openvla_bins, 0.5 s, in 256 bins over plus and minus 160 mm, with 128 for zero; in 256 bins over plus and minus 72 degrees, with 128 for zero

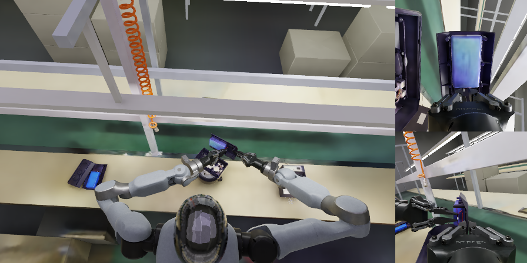R 203 110 1272, -79 -42 44, 61 -50 61, 5. L 153 106 1273, 80 -37 48, 5 -75 -66, 14. Camera 1412, 2 -52 -86

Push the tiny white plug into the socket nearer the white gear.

128 128 128 128 128 128 0 128 127 129 128 128 128 0
